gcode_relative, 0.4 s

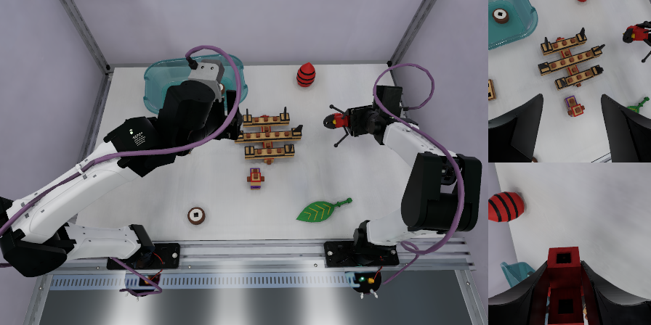R 398 -312 115, 69 -6 -72, -72 -16 -68, 31. L 249 56 330, 81 -40 -43, -35 -91 21, 64. Camera -165 17 872, 48 0 -88, -1 -100 -1

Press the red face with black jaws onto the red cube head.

T1 G91 G1 X15.3 Y52.5 Z15.6 A2.4 B-7.3 C6.7 S18.0
T2 G91 G1 X-1.2 Y-10.0 Z-9.1 A-9.6 B0.4 C4.3 S64.3
